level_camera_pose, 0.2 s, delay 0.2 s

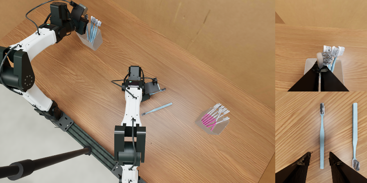R 46 890 226, 33 93 14, 33 2 -94, 35. L -261 780 587, 43 62 66, 83 2 -56, 5. Camera 946, 1 97 26, 100 -1 0
R512722307533593514533502406035 L435695397543562566583502444005

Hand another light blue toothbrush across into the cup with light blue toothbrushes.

R512726306535593509531498405036 L435701396543565563583500444000
